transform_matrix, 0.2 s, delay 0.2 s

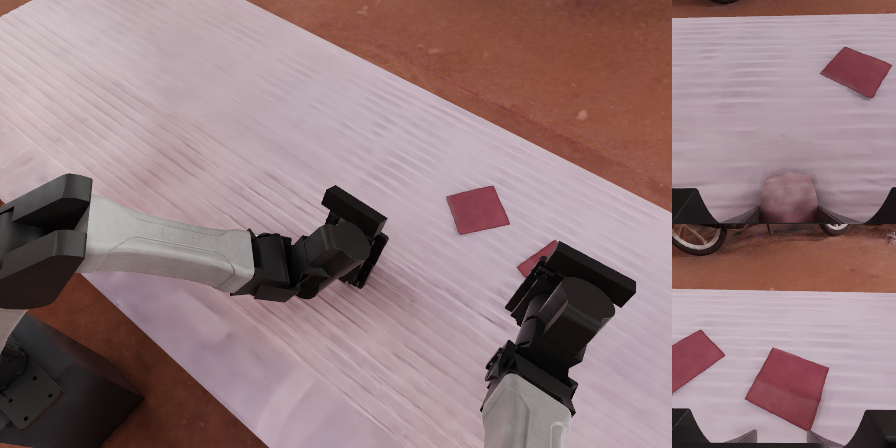R 573 -289 67, 90 3 -44, 4 -100 0, 43. L 489 -5 13, 86 1 -51, 0 -100 -1, 47. Camera 183 -193 698, 41 32 -86, 62 -79 0
right matrix: 0.440 0.037 0.897 0.573 0.017 -0.999 0.033 -0.289 0.898 0.001 -0.440 0.067; gripper: 0.043
left matrix: 0.514 0.001 0.858 0.489 -0.007 -1.000 0.006 -0.005 0.858 -0.009 -0.514 0.013; gripper: 0.047

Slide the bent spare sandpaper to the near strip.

left matrix: 0.522 0.089 0.849 0.491 0.018 -0.995 0.093 0.075 0.853 -0.033 -0.521 0.015; gripper: 0.042
